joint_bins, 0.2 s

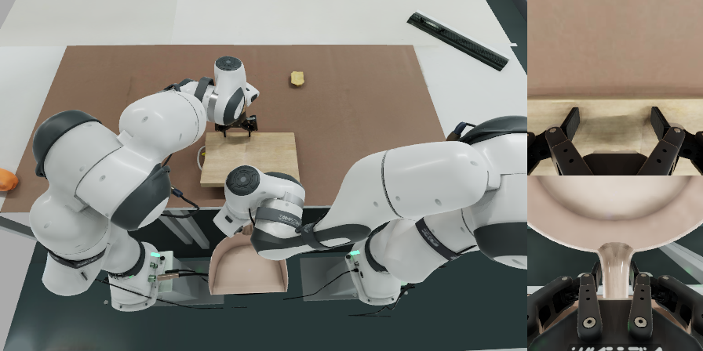R joints 53 -10 26 -147 4 138 -104, 81 25 52, 1 -1 -100, -1 100 -1, 40. L joints 72 -22 -113 -126 -28 133 -19, 428 65 26, 0 -1 -100, -1 -100 1, 87. Camera -168 -1 920, 43 -3 -90, -2 -100 2

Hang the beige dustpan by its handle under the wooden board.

128 134 128 126 123 135 132 0 128 128 128 128 128 128 128 255
